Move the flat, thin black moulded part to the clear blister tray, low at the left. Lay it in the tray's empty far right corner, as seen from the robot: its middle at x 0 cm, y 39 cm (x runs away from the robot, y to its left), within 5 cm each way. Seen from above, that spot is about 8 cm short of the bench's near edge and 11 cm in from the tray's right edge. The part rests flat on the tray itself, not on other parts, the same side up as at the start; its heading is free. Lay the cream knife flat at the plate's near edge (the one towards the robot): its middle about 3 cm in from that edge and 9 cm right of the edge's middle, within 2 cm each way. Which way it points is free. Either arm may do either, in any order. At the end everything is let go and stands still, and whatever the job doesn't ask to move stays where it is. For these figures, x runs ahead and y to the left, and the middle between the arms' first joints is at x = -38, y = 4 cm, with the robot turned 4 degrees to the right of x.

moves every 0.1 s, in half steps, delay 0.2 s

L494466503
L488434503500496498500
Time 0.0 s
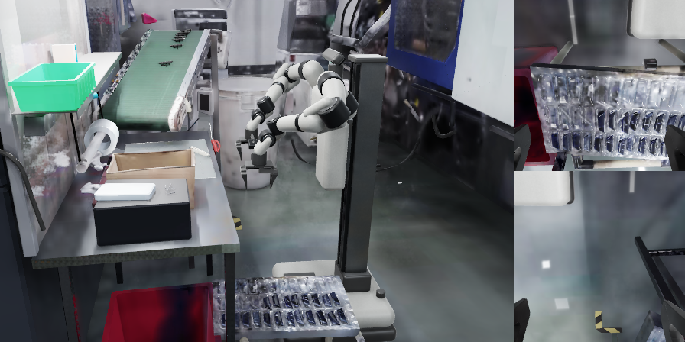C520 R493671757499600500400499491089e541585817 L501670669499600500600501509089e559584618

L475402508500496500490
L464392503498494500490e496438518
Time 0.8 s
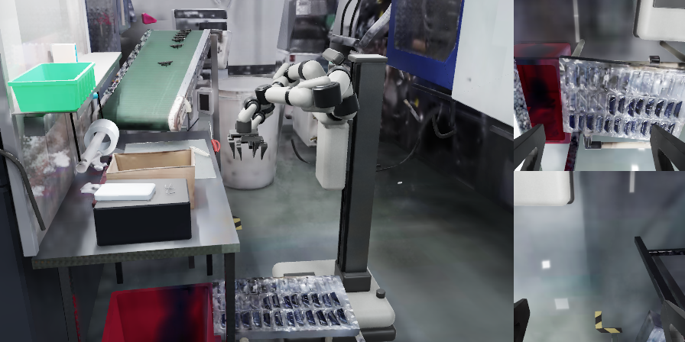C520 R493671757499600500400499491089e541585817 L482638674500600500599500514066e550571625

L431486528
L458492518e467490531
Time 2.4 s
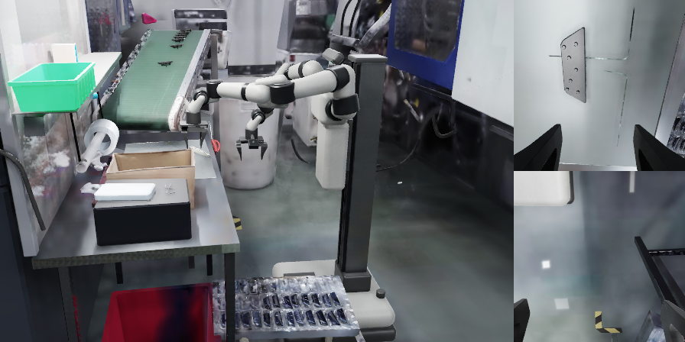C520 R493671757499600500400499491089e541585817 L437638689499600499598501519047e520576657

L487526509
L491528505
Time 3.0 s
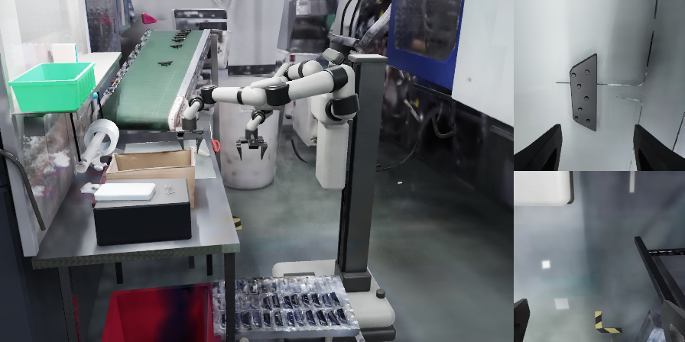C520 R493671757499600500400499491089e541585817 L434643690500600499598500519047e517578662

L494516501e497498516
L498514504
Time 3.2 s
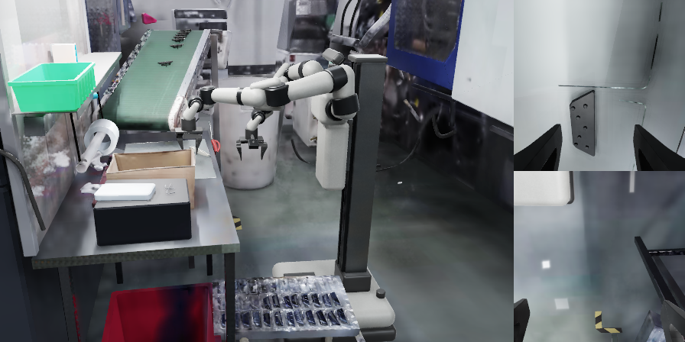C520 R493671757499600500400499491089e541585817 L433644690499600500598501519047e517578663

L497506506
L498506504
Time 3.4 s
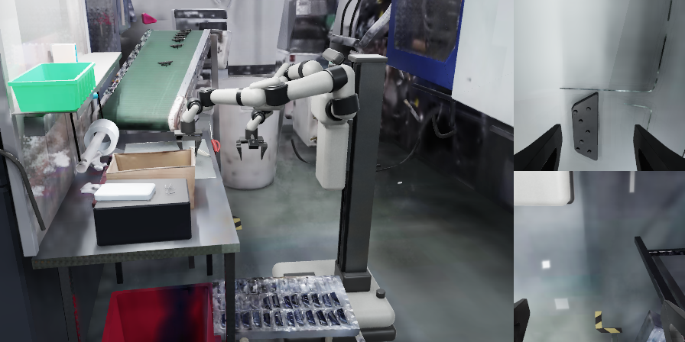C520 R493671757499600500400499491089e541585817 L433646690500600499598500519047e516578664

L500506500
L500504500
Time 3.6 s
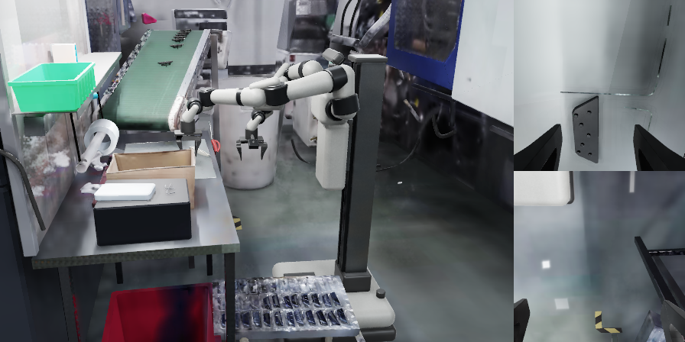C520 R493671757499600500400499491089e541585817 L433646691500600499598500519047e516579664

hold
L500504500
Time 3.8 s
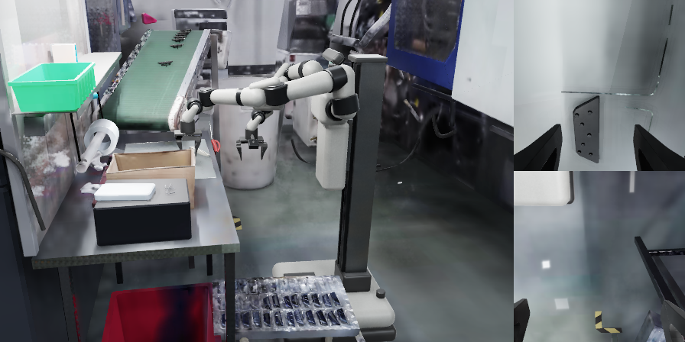C520 R493671757499600500400499491089e541585817 L433646691500600499598501519047e516579665

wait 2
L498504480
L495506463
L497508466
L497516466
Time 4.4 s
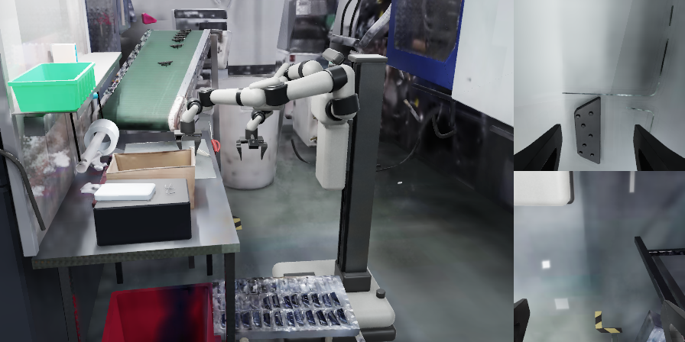C520 R493671757499600500400499491089e541585817 L433646690500600499599500517047e516579664

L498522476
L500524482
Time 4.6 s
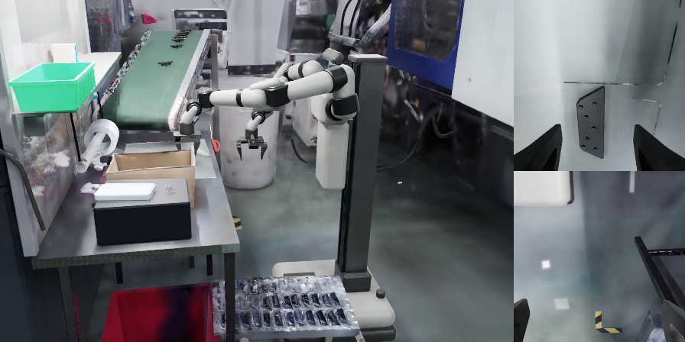C520 R493671757499600500400499491089e541585817 L432647687500600499598500518047e517579663

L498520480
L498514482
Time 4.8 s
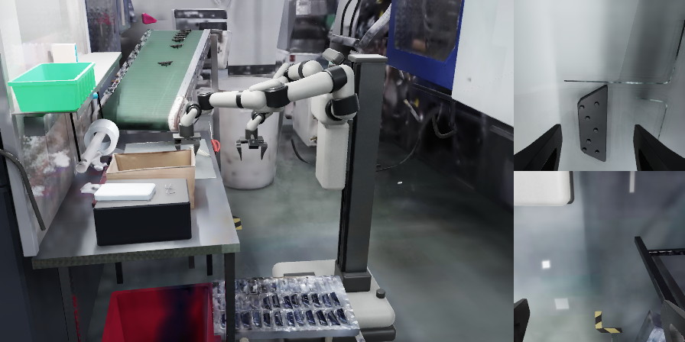C520 R493671757499600500400499491089e541585817 L432649686500600500598500518047e516580662

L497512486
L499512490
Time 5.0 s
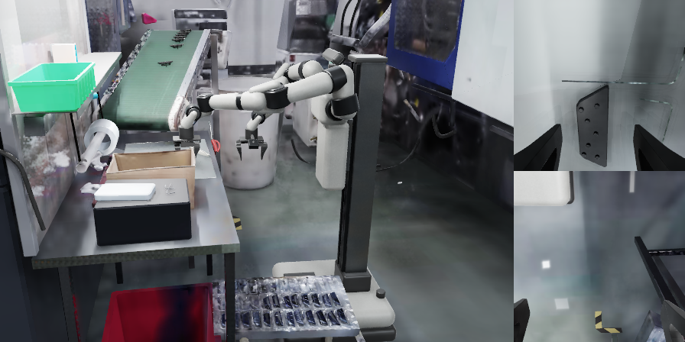C520 R493671757499600500400499491089e541585817 L432651685500600500598500518047e516581662

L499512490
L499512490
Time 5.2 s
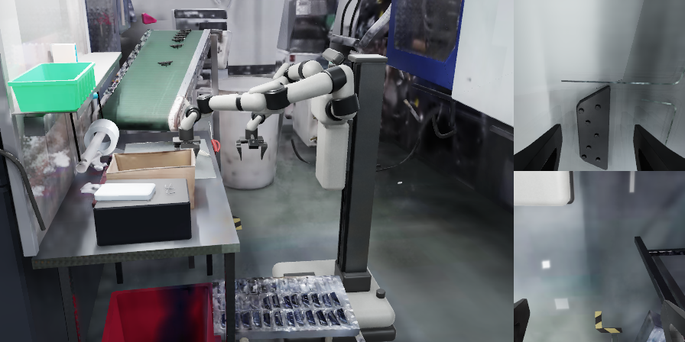C520 R493671757499600500400499491089e541585817 L432652685500600500598500518047e516581662

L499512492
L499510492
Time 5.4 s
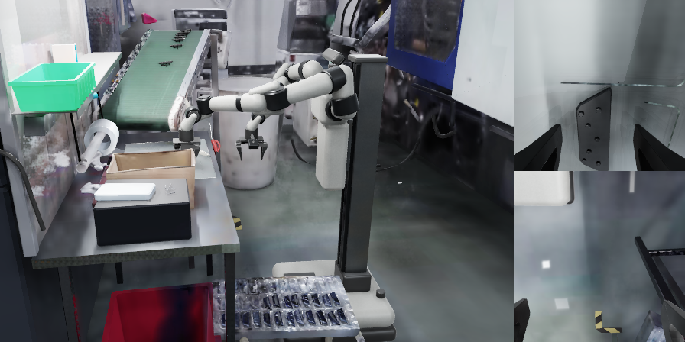C520 R493671757499600500400499491089e541585817 L432653685500600500598500518047e516582662

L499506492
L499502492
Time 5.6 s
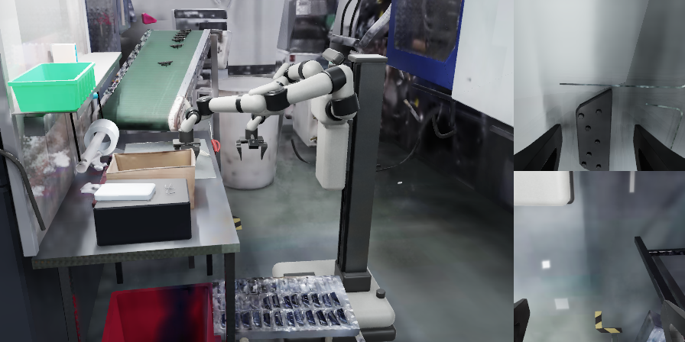C520 R493671757499600500400499491089e541585817 L432654684500600500598500519047e516582662

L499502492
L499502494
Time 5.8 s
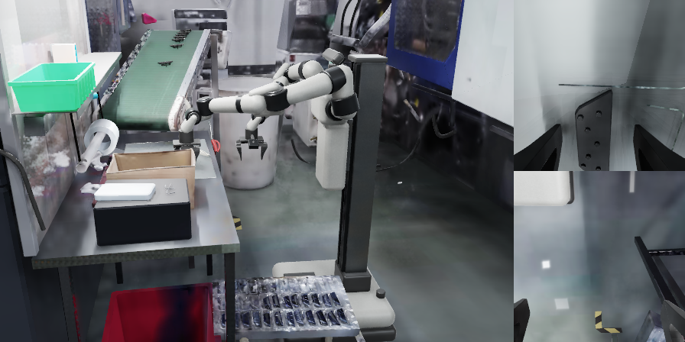C520 R493671757499600500400499491089e541585817 L432654684500600500598500519047e516583662

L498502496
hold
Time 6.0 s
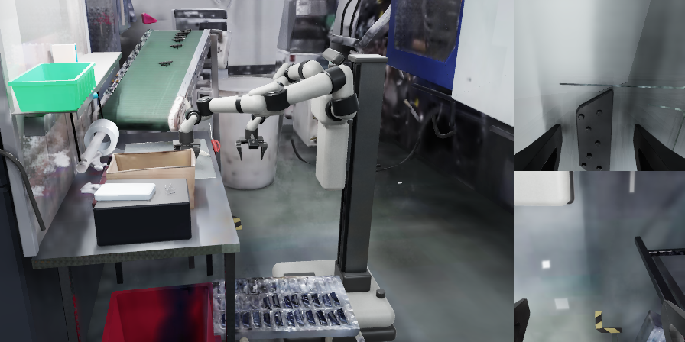C520 R493671757499600500400499491089e541585817 L432654684500600500598500519047e516583662

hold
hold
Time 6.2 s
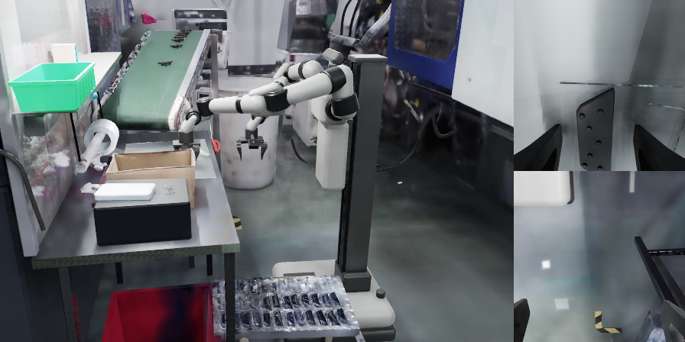C520 R493671757499600500400499491089e541585817 L432654684500600499598500519047e516583662

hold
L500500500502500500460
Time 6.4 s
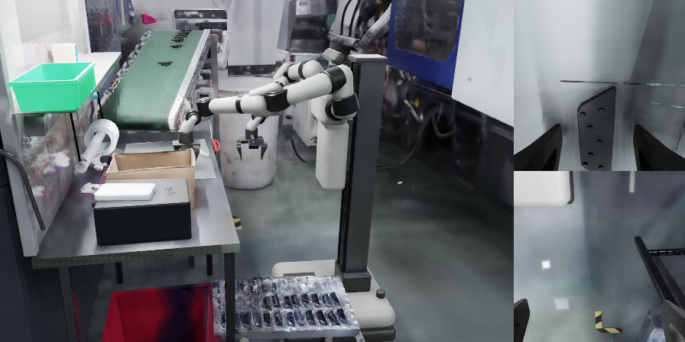C520 R493671757499600500400499491089e541585817 L432654684500600499598500519047e516583662

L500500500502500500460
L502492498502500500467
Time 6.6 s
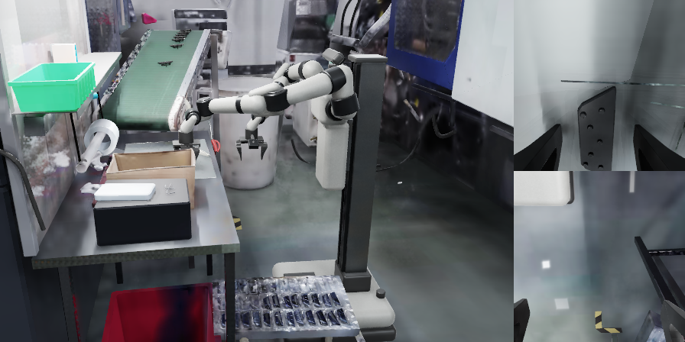C520 R493671757499600500400499491089e541585817 L432654684500600500598500519034e516583662

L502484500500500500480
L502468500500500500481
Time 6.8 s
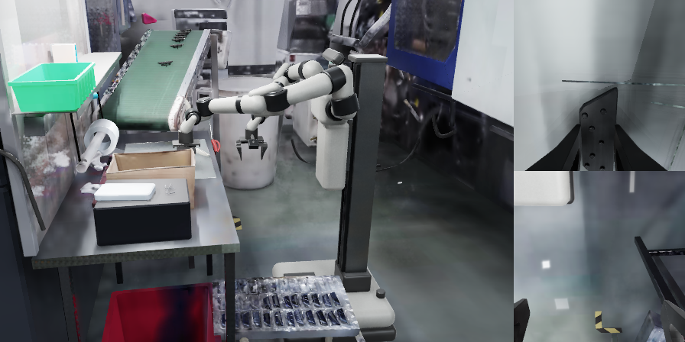C520 R493671757499600500400499491089e541585817 L432654683500600500598500519021e516583661

L502454502502500500481
L502464502
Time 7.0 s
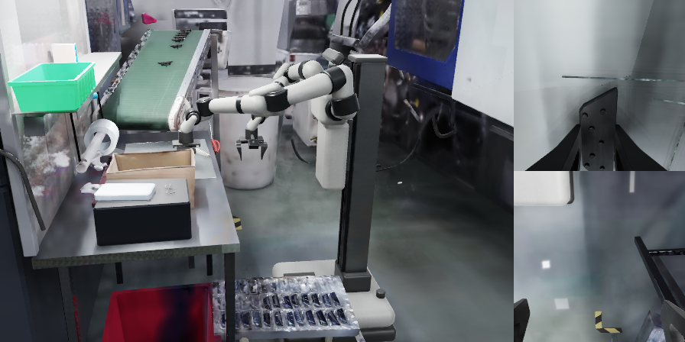C520 R493671757499600500400499491089e541585817 L432653683499600500598501519021e517582661

L502484502
L506496503
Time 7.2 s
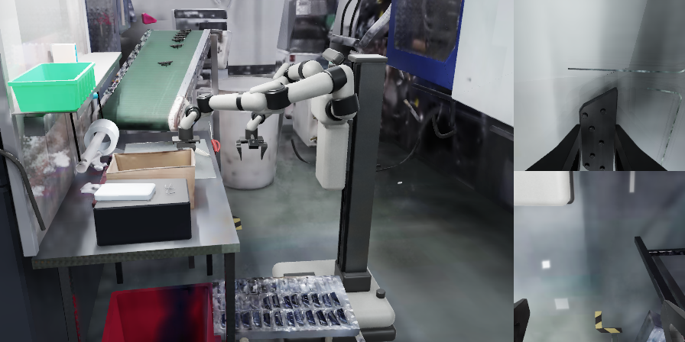C520 R493671757499600500400499491089e541585817 L431648683498600500598502518021e517580661

L506498503
L506498505
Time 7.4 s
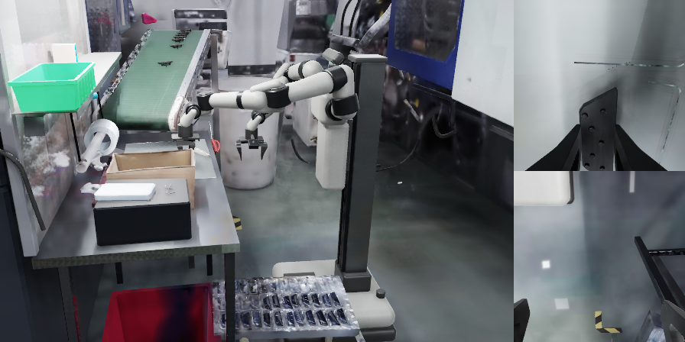C520 R493671757499600500400499491089e541585817 L431648683498600500598502518021e517580661

L506498503
hold
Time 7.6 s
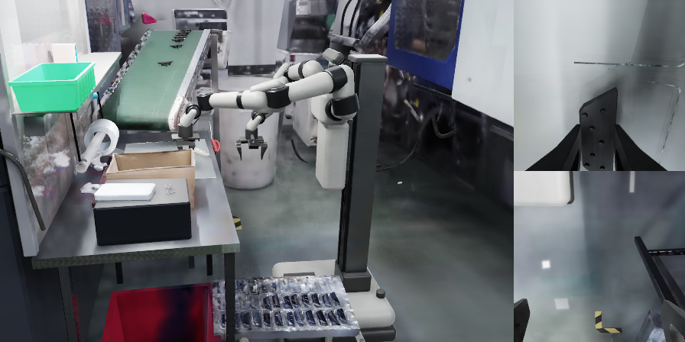C520 R493671757499600500400499491089e541585817 L432648683498600500598502518021e517580661

hold
hold
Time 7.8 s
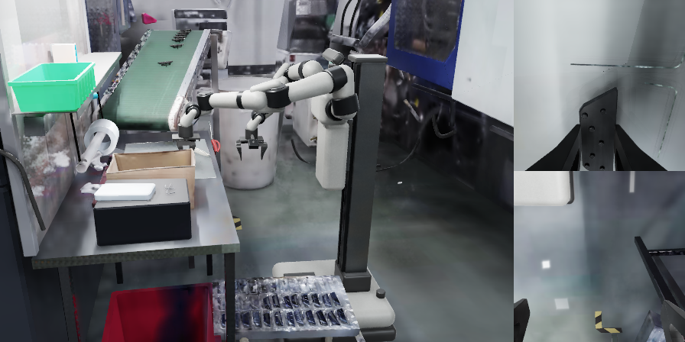C520 R493671757499600500400499491089e541585817 L432648683499600500598501518021e517580661

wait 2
R496470498500494500494 L519498492
R490440495500486500494 L540496484
R486436497500486502500 L536496475
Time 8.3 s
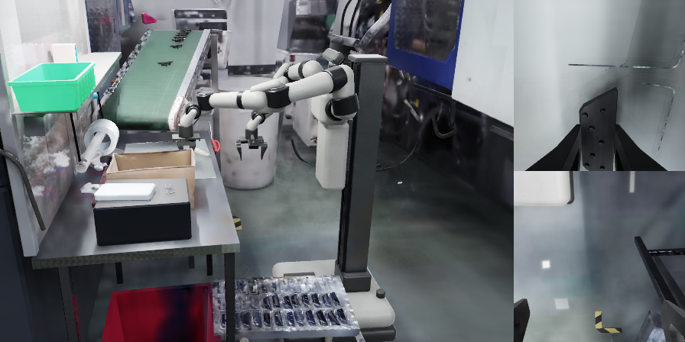C520 R494671757500600500401500490087e541583817 L434648684500600502598500518021e518579659

R480434496500486502492 L535494465
R484434495500486500492e517444488 L543492468
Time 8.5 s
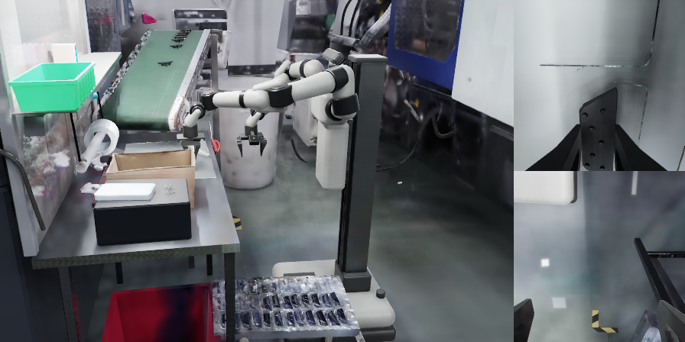C520 R492664756499600500401499484083e542580817 L439648683501600502598499517021e520578654

R479422492502484502495e518438484 L549492468
R480442498502490504500 L529492473
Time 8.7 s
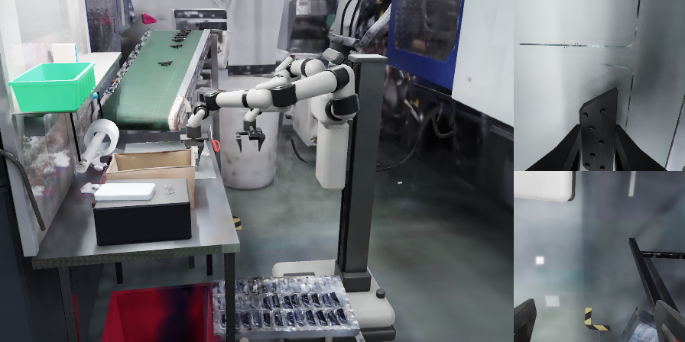C520 R491658755501600499402501479075e544575816 L444648681501600502598499517021e523576650

R475446488500488502492 L535492469
R475446486500486498492 L551494471
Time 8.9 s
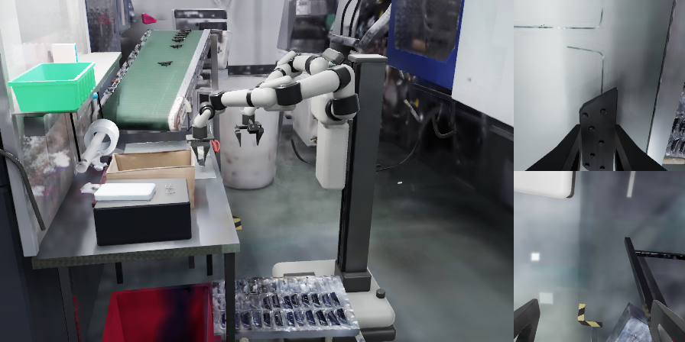C520 R488651755498600500403498475075e546571815 L448647678501600502598499518021e527574646

R465432483500484500495 L564494464498496502490
R475450486500488500500e497474484 L537492465498496502490
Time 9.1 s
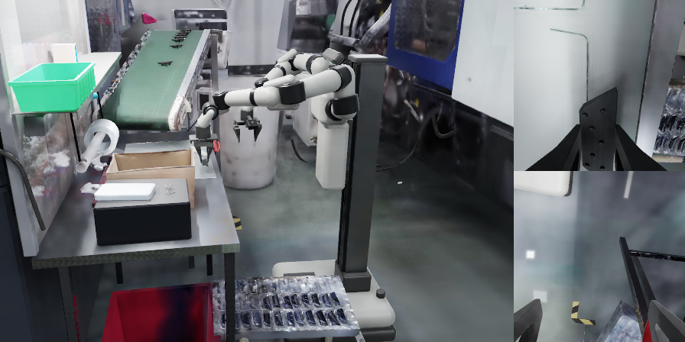C520 R487647754500600500404500471067e545569815 L453647677501600502599499517021e530573642

R469464483500488498492e486480481 L537492469
R458464476500486498492 L551492471
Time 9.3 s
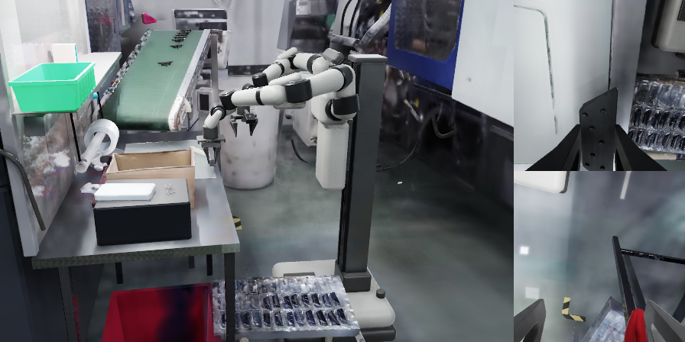C520 R483641752499600500406499466067e545567813 L458646673501600502598498519021e534571639

R443452469500482502495 L563494466
R464468477500488500500 L539492467498496504490
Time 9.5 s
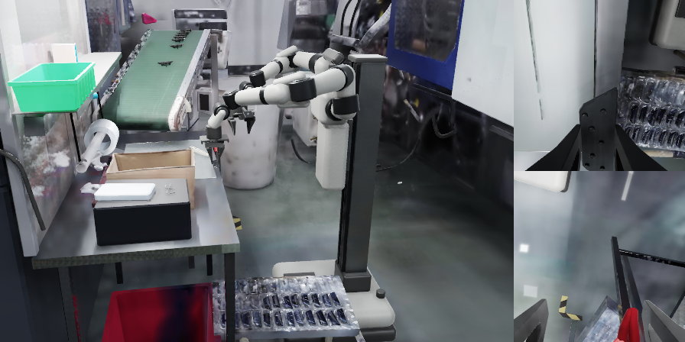C520 R479638751500600500407500462059e542566811 L464646672502600502598498517021e538569636

R462484476500488498492 L537496467498496504490
R446490471500484498492 L549500468
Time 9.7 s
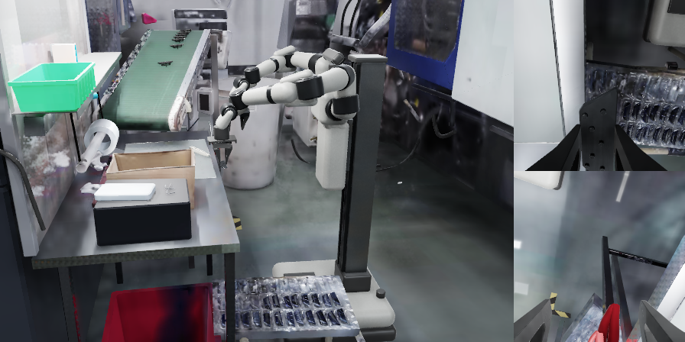C520 R475634748499600499409499458059e539566810 L469646668502600502598498519021e543567633

R431488466500482502495 L562504464
R460498474500488498500e465502471 L537500467
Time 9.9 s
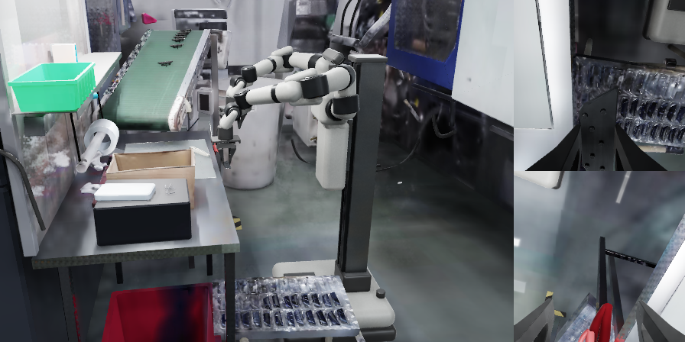C520 R469632746499600500411499454051e535567808 L474646666502600501598498519021e548566631

R462508474500488496492e465504467 L531508471
R447506469500484498492 L537522467
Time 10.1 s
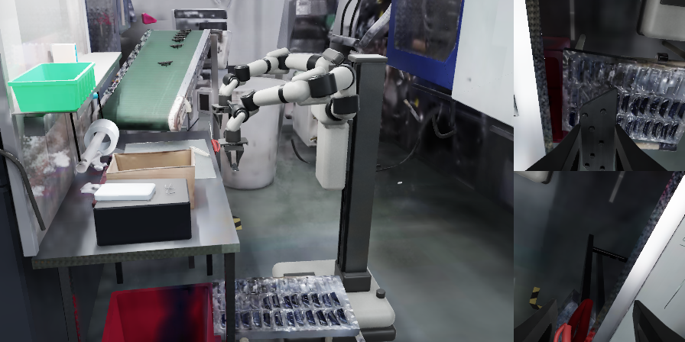C520 R464632743500600500414499450051e531568805 L480647662502600501598498520021e552565629

R431502460500482502495 L552532459
R459508470500486500500 L531520465
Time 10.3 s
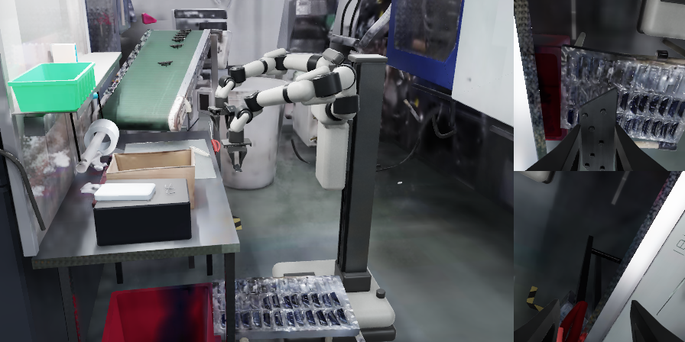C520 R458632741500600499416500446043e527570801 L484648661501600501598499519021e557564627

R462520472500488496494 L519528468498498504490
R450524473502488496494e460514452 L515546465
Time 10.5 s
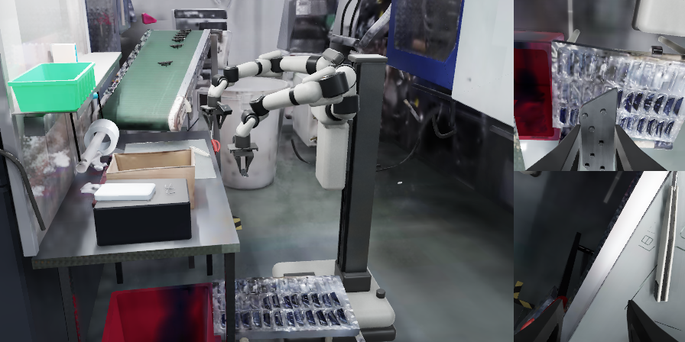C520 R453632737499600499419498442043e523572798 L489651656502600502598497521021e560564626

R437526466500488498500e456516438 L524558462
R463518470500490500500 L521546470
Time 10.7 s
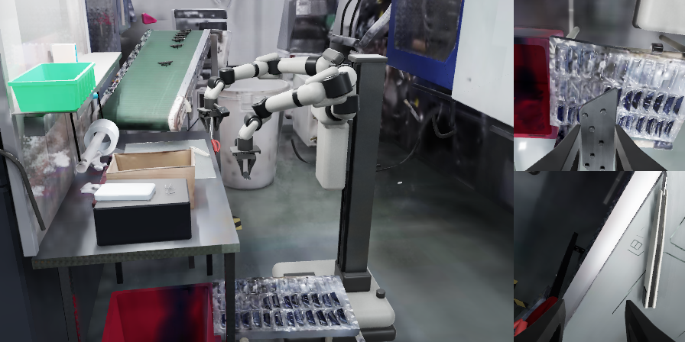C520 R448634736500600499421500439037e519574794 L489654654500600501598500520021e562565625

R474522476500494502500 L507544472
R477540484 L499556470
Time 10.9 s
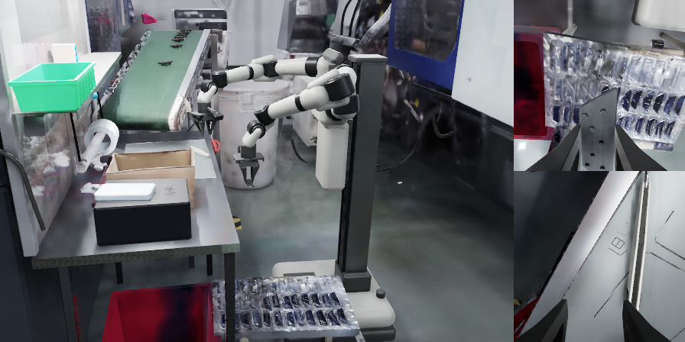C520 R443637733502600500423501437037e516575789 L493660651502600501598498521021e563566624

R477560486 L502570460
R487544489e488510477 L505550470
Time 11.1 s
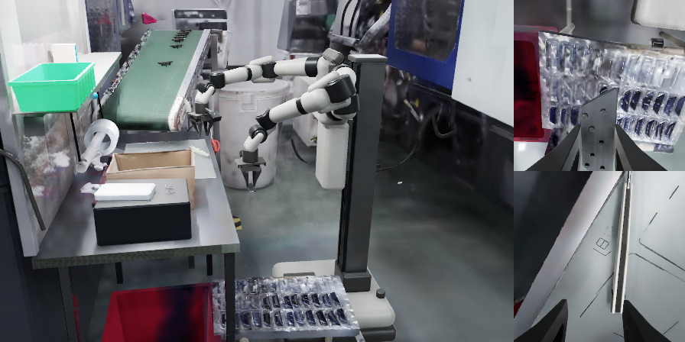C520 R441639732500600501423501436037e514577787 L492664649500600502598500520021e563568623

R495518491e497492484 L502550474
R499496494 L495558469
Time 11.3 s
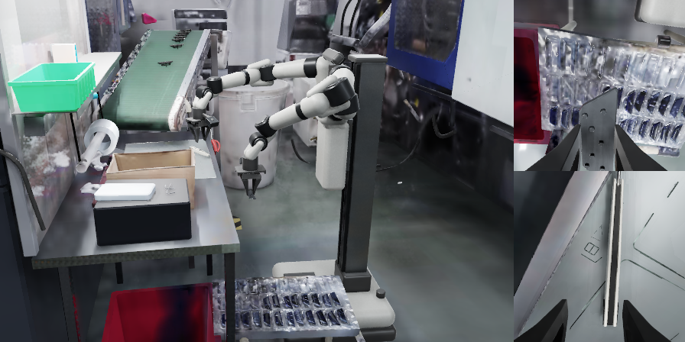C520 R440645731501600501423502436037e513578785 L494670646502600502598498521021e562570623

R495486491 L500574462498498502490
R497494494 L500550480
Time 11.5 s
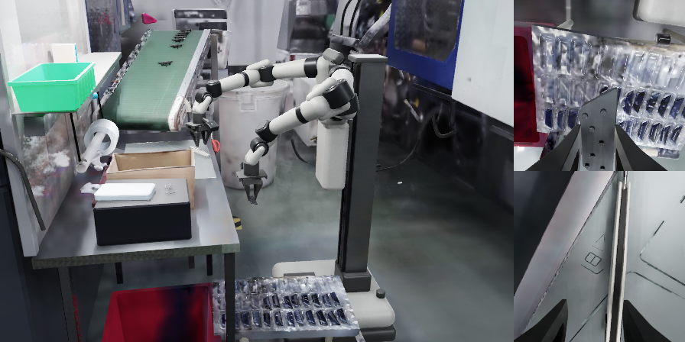C520 R440646732502600501423502436037e512578784 L494675643500600501598499521021e561572622

R499498494 L497550486
R498498496 L494558477
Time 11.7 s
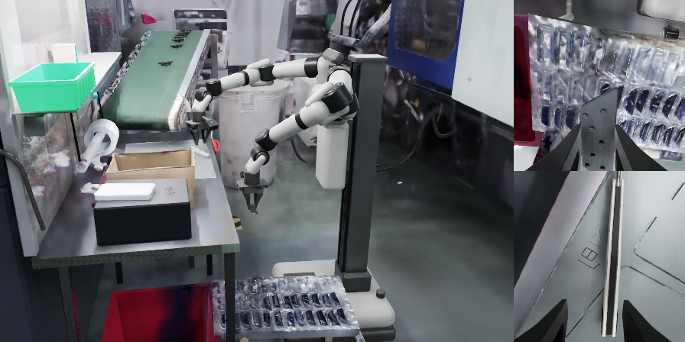C520 R440645731501600501423502436037e512578784 L496681640502600501597498523021e560574621

Re503486492 L499574468
Re503484492 L500552480
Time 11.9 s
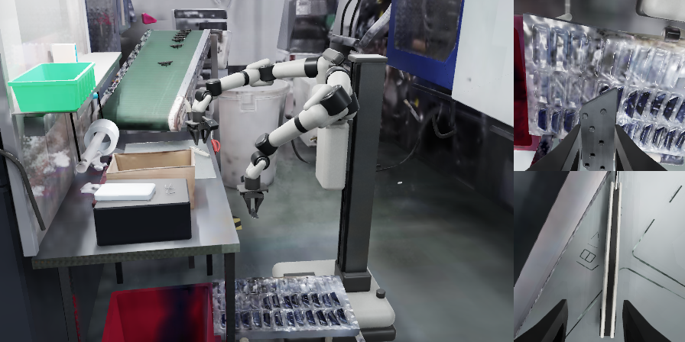C520 R440645731501600501424501435037e512577784 L494685638500600501597499523021e559577621

L497550484
L492556477e486542495
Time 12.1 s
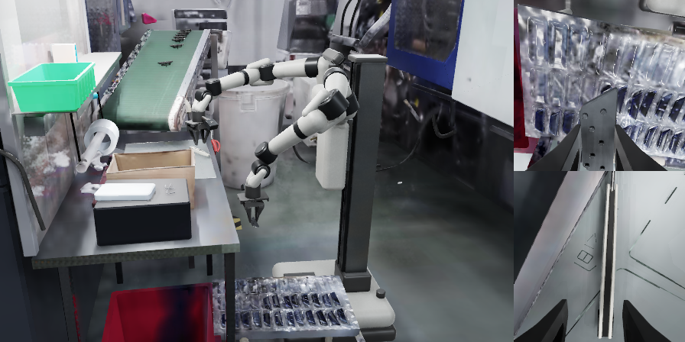C520 R439645731501600501423501436037e513577783 L497692635502600501597497523021e557580621

L495572469e484552495
L508556481
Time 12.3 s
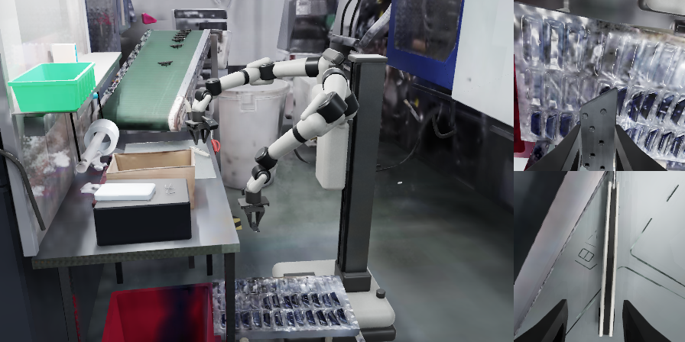C520 R439645731501600500423501436037e513576783 L494695633500600501597500522021e556583620

L506554482
L496562482
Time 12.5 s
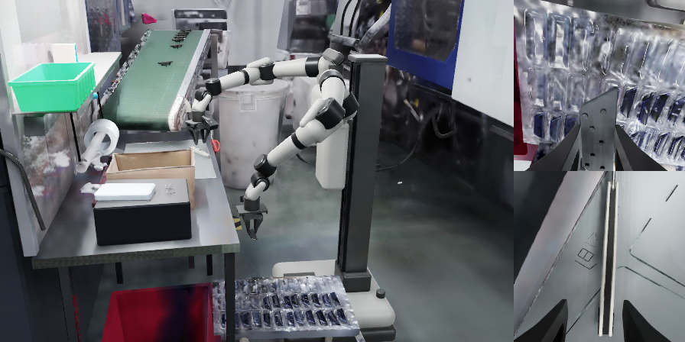C520 R439645731501600500424501436037e513576783 L496702630501600501597498523021e555587620

Re503486492 L495574471
Re503486492 L501554486
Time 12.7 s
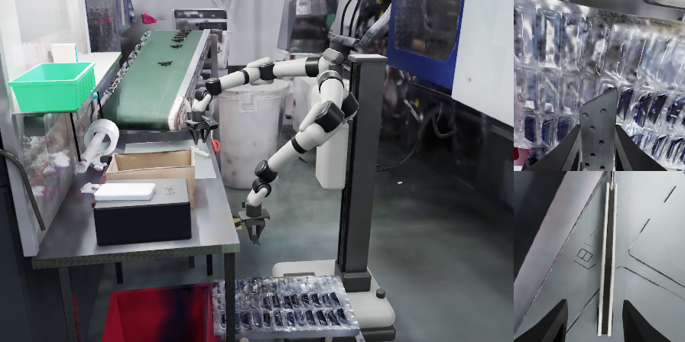C520 R439645731501600500424501436037e513576782 L495707628501600501597499523021e554591620

L497552492
R500496496 L487562491500502502490
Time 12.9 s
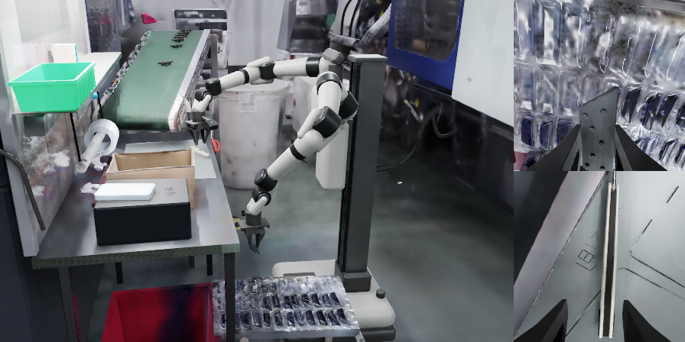C520 R440645731501600501424502436037e513575782 L497713625502600501597498523021e552594620

L486576483
L498558496
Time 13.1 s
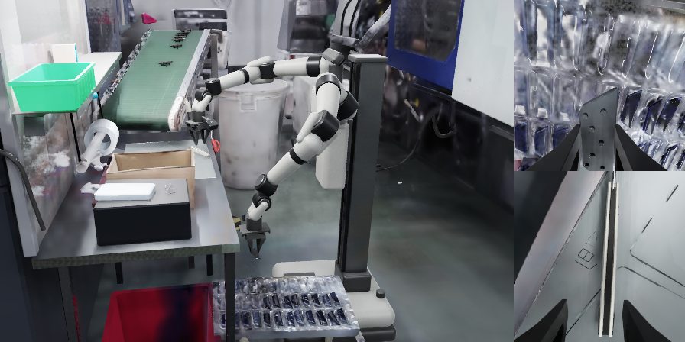C520 R439645731501600500424501436037e513575782 L495717623501600501597499523021e551599621

L494558503
L482564500
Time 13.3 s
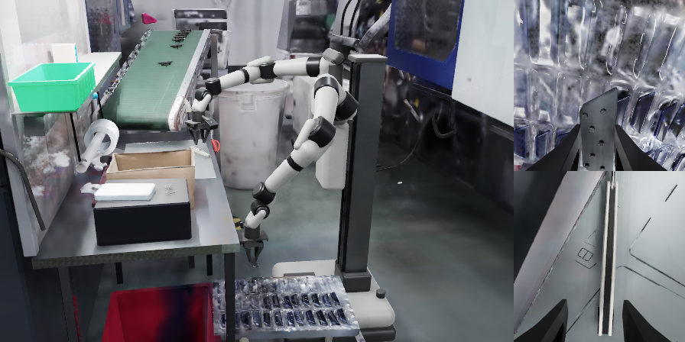C520 R439645731501600500424501436037e513574782 L496724622502600501597497524021e549603622

L476574498
L495554508
